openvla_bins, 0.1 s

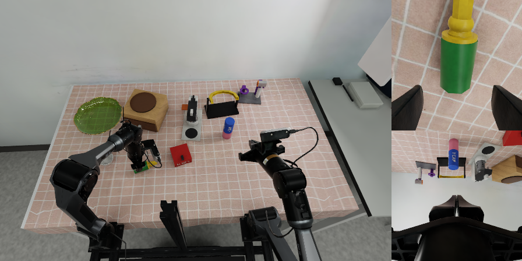R 192 44 743, -17 -35 92, -98 17 -12, 0. L -259 142 955, -14 61 78, 42 75 -51, 65. Camera 950, 0 -55 -83

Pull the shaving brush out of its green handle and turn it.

128 128 128 128 127 128 0 128 128 128 128 128 127 163
